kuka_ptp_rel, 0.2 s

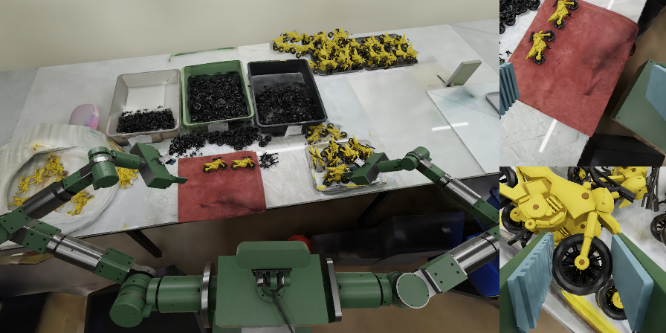R joints 10 25 -10 -102 101 55 -12, 507 -397 98, 39 40 -83, 71 -70 0, 36. L joints -53 30 9 -120 -127 73 -7, 389 299 324, 32 -49 -81, -84 -54 -1, 86. Camera -110 46 1136, 53 0 -85, -2 -100 -1

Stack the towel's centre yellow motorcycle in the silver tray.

R: PTP_REL {A1 0.07, A2 0.10, A3 0.02, A4 -0.02, A5 0.04, A6 0.10, A7 0.06}
R: GRIP(0.0)
L: GRIP(86.0)
